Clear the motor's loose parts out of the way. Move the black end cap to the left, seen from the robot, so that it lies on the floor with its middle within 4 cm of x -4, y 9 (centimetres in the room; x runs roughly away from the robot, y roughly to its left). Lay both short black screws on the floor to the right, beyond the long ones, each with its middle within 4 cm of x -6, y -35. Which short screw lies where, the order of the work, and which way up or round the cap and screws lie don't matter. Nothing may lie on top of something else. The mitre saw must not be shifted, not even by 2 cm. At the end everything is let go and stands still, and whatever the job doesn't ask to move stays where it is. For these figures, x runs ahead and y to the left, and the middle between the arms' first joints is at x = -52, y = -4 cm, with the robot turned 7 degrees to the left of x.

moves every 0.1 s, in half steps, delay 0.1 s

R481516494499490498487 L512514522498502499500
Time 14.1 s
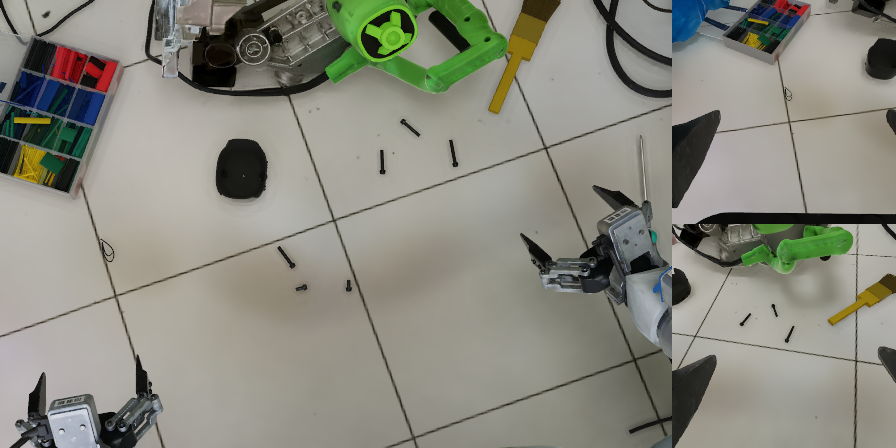C577 R559782320452557566582503557102e628688204 L433781277483558580598500521102e456704132

R461530490497480495487 L525530547496506501500
R455536488497476495490 L531532556496506499500e469554545
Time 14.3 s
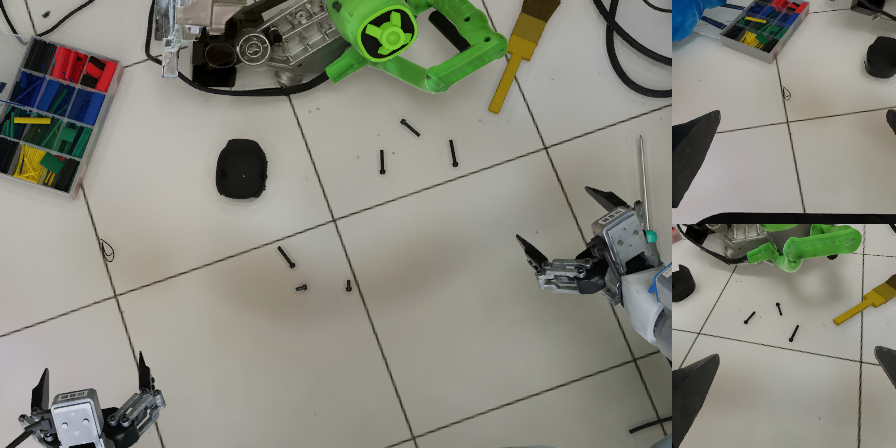C577 R556784320449558563579502561095e629689206 L435783280484559579598500520102e455706134

R455538488497476495484 L531534556494506498500e464552548
R456540487497476495486 L532536558494508500500
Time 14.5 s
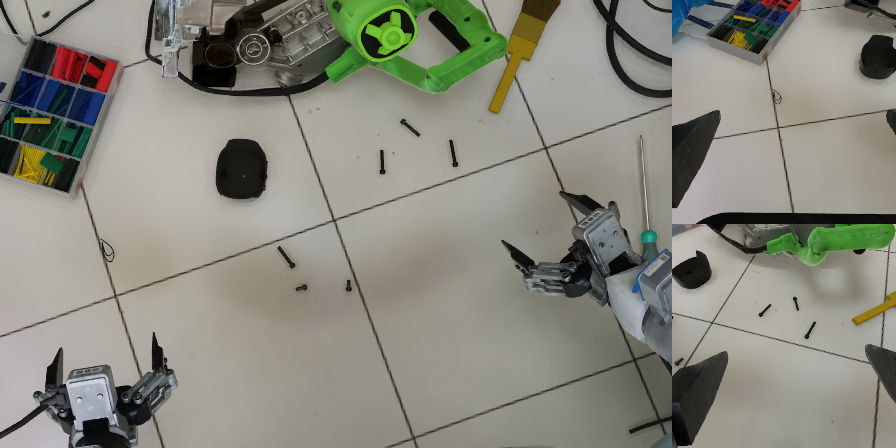C577 R552787318445560558574502568087e630690210 L437786285486561578598500518102e453712139

R458538487497478495490 L532532558496506499500
R457538489497478495484 L531534556496506499500
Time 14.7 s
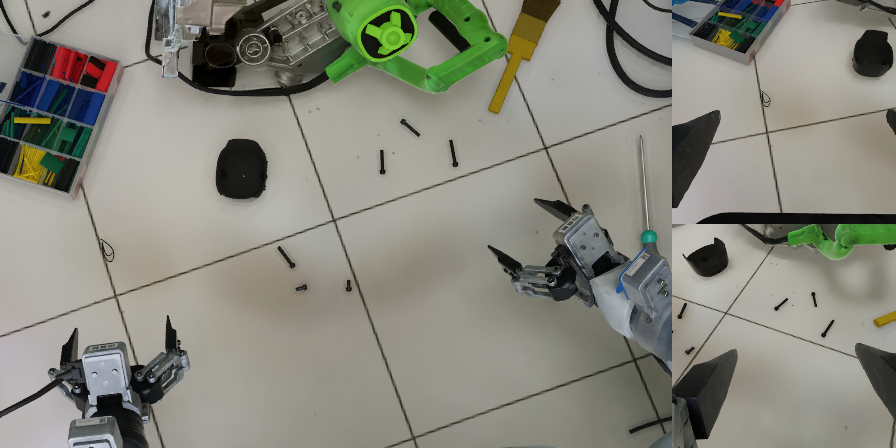C577 R547791317441561553568501574077e630693214 L441789291488562577599500515102e451717144

R454538488497476495486 L532536558494506500500e471546560
R457536489499478496490 L529534555494506500500e465542560
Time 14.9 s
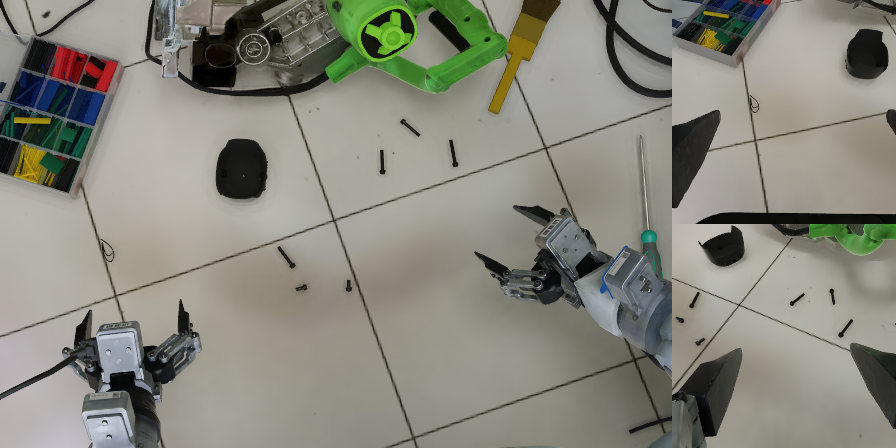C577 R543795316438563548561501579069e630695218 L443793296489564576599500514102e450722149

R457538489497478495484 L532534558496508499500
R455540488497476495486 L533538556494508498500
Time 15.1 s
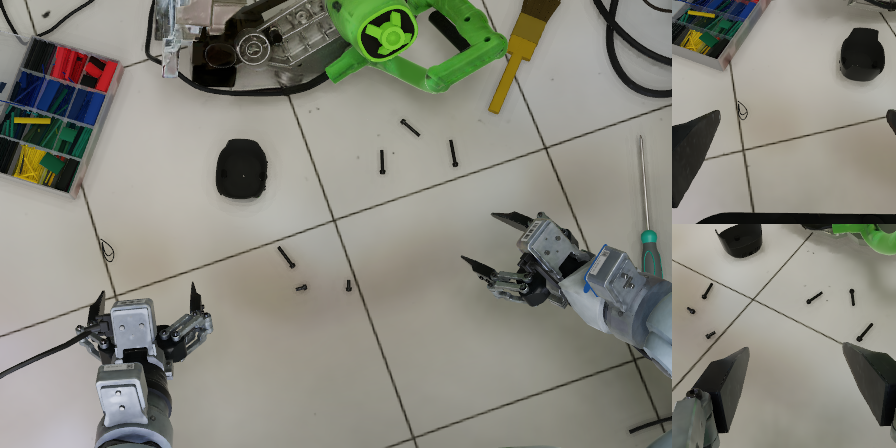C577 R538798314436564542555500584061e630698222 L446796301491565575599501512102e447726155

R459534491499476496491 L532536554494506500500
R459536490497478495484 L531534556494506500500e478532566
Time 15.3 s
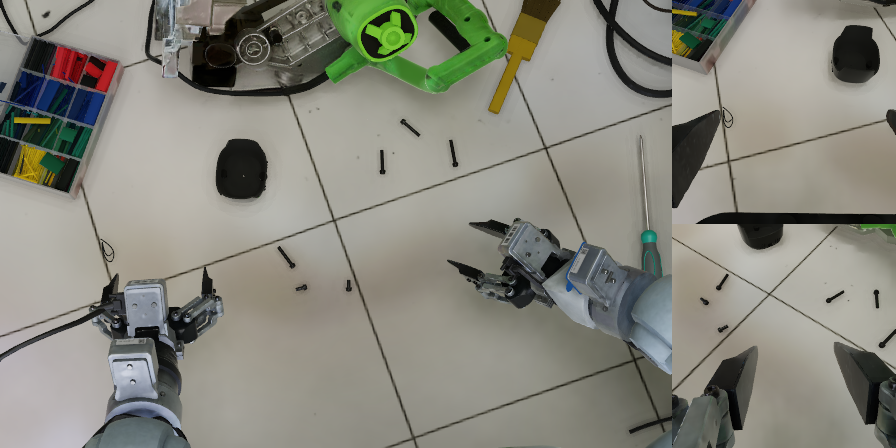C577 R534802313433565536547500588051e629701226 L449799307493567574600500509102e446730161

R455538490497476495486 L533536556494506498500e470528570
R455536490497478495490 L529534557496508501500
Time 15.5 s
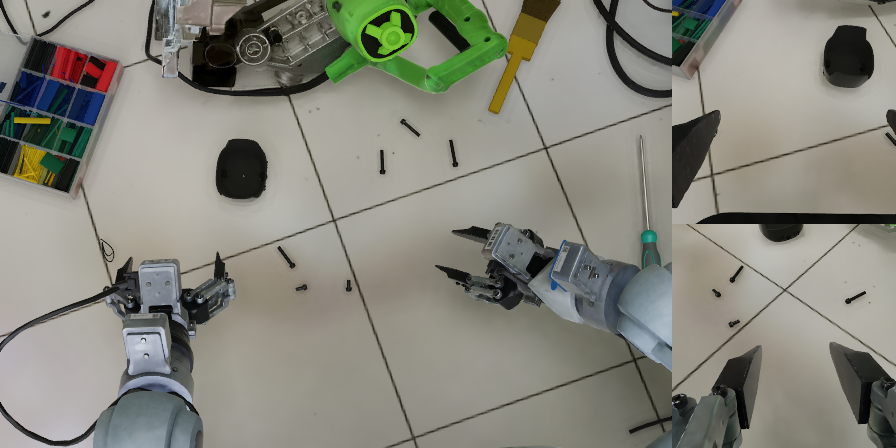C577 R530805311432567530540500592043e627704230 L452803312494568573600500508102e445733168

R457538491497478495490 L529536555494508500500
R455538488497476495491 L533538556494508500500
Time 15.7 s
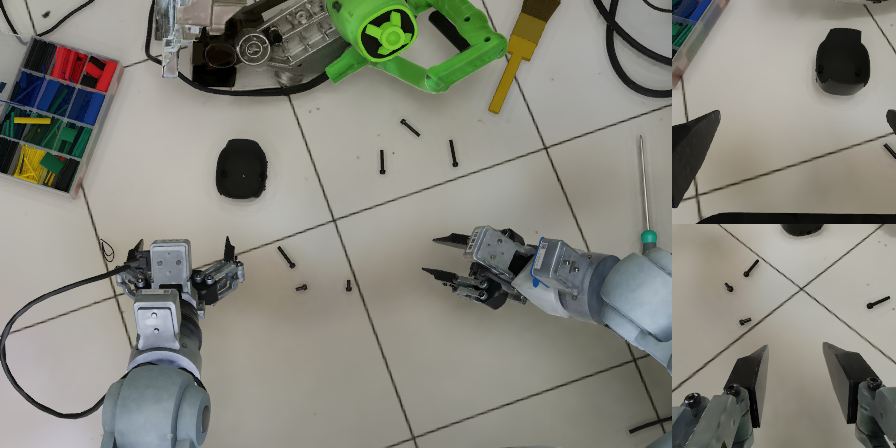C577 R525809310431568523532500595036e625707234 L455806318496569572600500505102e443735174

R457536491499478496494 L531534556496506501500e482518572
R457538491499478496500 L532538552494506500500e475514574
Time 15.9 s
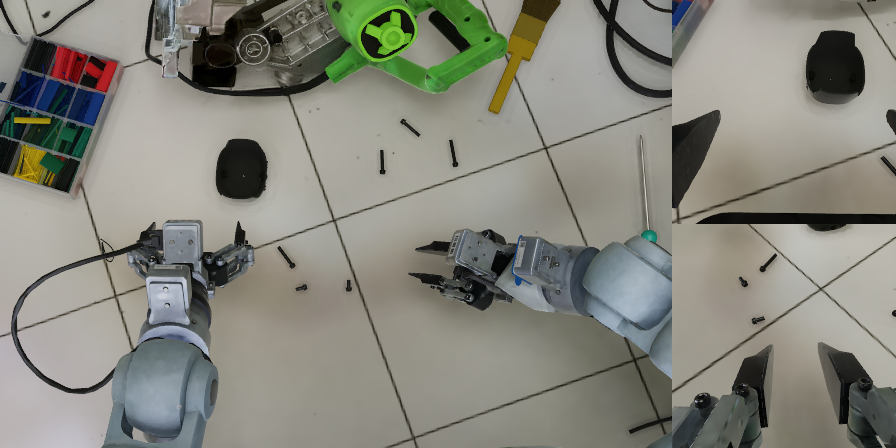C577 R521813309430570517524500597030e622710238 L458809323498571571600500503102e443737181

R457540489497478495500 L528540552494508500500
R461536492497480495500 L525538549494506500500
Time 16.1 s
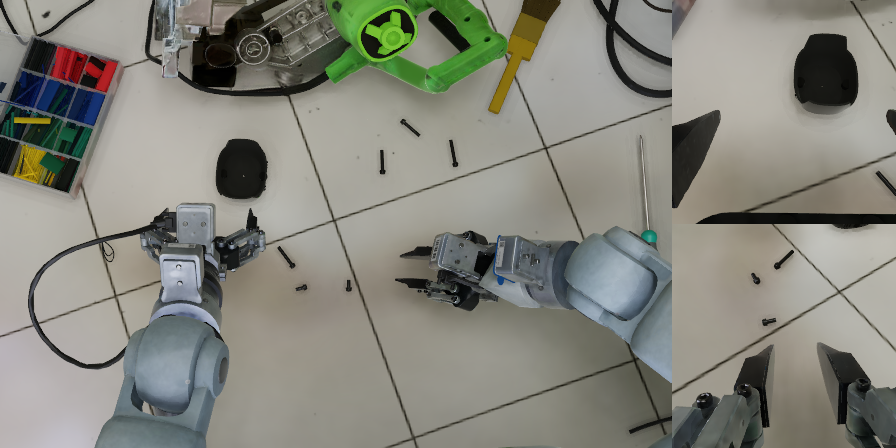C577 R517816308430571511516500599029e619714242 L461813328499572569600500501102e441739188

R476522497499488498500 L516526530
R480518498499490498500 L514522521496504501500e475498540
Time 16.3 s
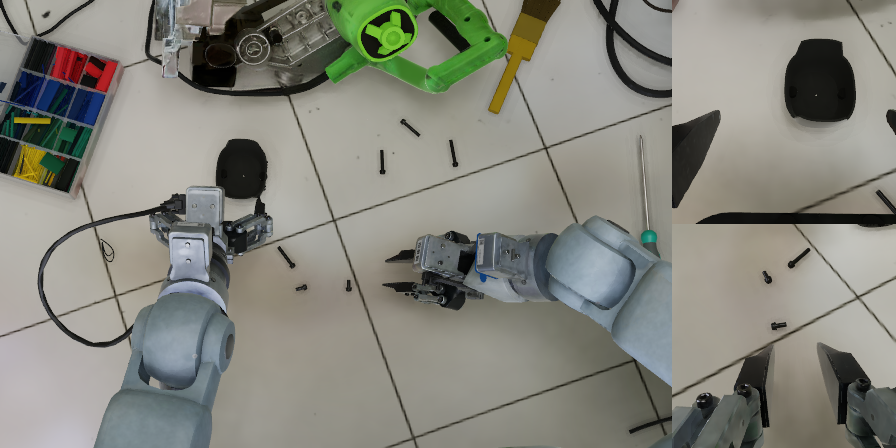C577 R513819307431572506510501600029e617717245 L463816333501573568600500499102e441739194

R483522495499488498500 L514524521e468496543
R480520496499488498500 L509522524499504502500
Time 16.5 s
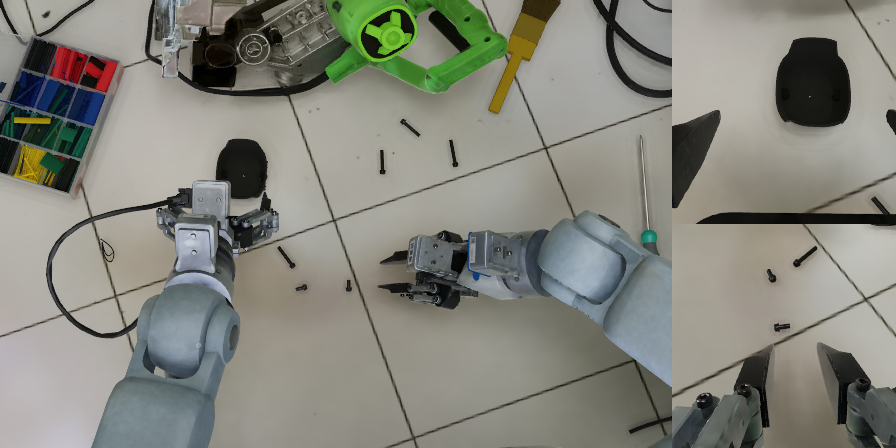C577 R512821306431572503506501600029e615718247 L465818335501574567600499499102e439739198

R487518496499492498500 L512520516498504499500
R486512498500494500500 L509518511
